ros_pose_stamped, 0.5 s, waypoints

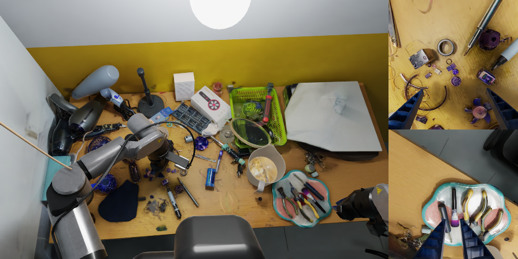R 234 -508 116, 12 8 -99, -56 83 0, 20. L 416 101 59, -8 -19 -98, -91 41 -1, 87. Camera 73 17 1111, 43 -2 -90, -3 -100 1
right_pose: {position: {x: 0.2341, y: -0.5082, z: 0.1155}, orientation: {x: -0.292, y: 0.954, z: 0.021, w: 0.067}}
right_gripper: {position: 0.0198}
left_pose: {position: {x: 0.4157, y: 0.1011, z: 0.0588}, orientation: {x: 0.540, y: -0.835, z: 0.060, w: 0.086}}
left_gripper: {position: 0.0866}

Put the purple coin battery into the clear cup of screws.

right_pose: {position: {x: 0.2337, y: -0.5085, z: 0.1152}, orientation: {x: -0.291, y: 0.955, z: 0.020, w: 0.063}}
right_gripper: {position: 0.0195}
left_pose: {position: {x: 0.4137, y: 0.1015, z: 0.0319}, orientation: {x: 0.543, y: -0.833, z: 0.060, w: 0.087}}
left_gripper: {position: 0.0606}
